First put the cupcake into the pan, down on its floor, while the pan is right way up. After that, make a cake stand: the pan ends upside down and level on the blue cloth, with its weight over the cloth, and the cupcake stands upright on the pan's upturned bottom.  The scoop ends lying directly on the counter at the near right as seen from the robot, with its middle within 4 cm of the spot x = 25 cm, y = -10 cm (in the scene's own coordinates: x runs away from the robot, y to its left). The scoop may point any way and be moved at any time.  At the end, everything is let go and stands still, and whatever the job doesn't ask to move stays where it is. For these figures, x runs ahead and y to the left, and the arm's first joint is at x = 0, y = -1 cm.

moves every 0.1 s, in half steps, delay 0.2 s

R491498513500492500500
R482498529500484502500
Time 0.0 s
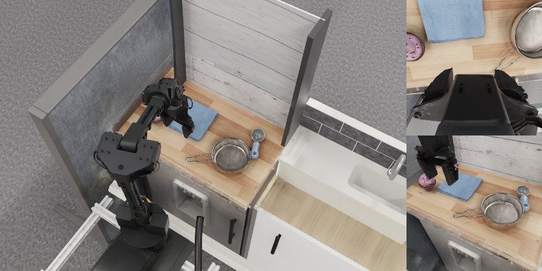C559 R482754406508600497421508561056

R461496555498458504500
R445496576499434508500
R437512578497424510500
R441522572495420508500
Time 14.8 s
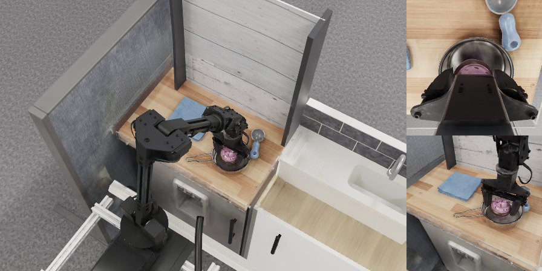C559 R513770397500600501416500555055

R506488502
R504490502
R502494502
R502496502
hold
R502504500
R500510498
R500508500
R502506502
R502504500
hold
R500504502500500500485
R500504500500500500485
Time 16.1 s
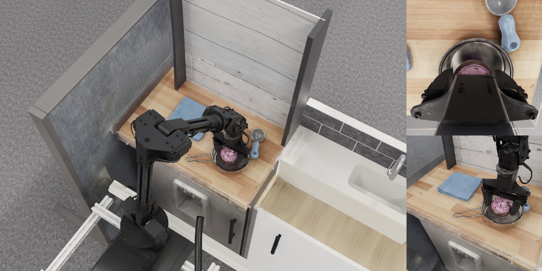C559 R513770398501600501416500554055

R500502500500500500490
R500502500500500500491
R500502500500500500491
hold
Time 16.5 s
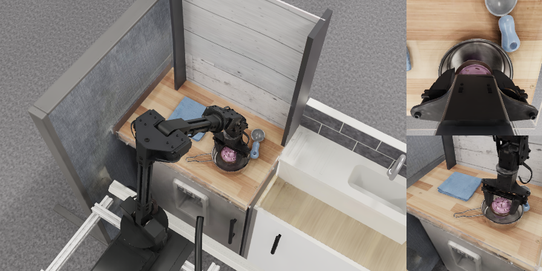C559 R513770398501600501416500554050

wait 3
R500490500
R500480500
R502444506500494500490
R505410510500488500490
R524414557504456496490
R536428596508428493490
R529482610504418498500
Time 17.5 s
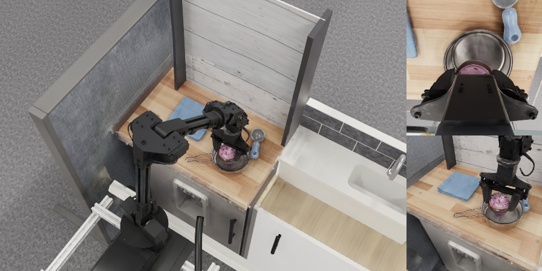C559 R513763398496600497411498546046

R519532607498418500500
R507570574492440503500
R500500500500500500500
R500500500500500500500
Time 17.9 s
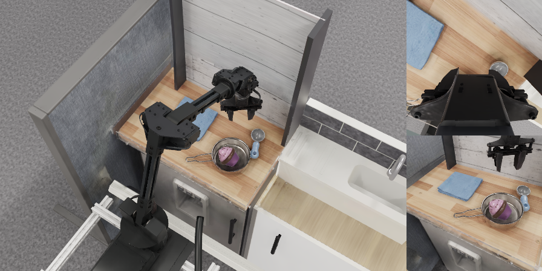C559 R520759419501600502400501492040

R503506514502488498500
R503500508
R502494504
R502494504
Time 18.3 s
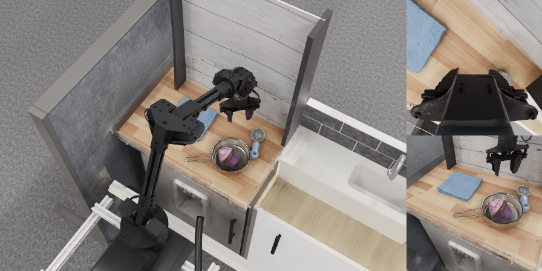C559 R519761420500600501401500488040

R502496504
R502496502
R502496502
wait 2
R497494492496516500517
R493492482494530500516
R488486471488556497509
R481482459482578495500
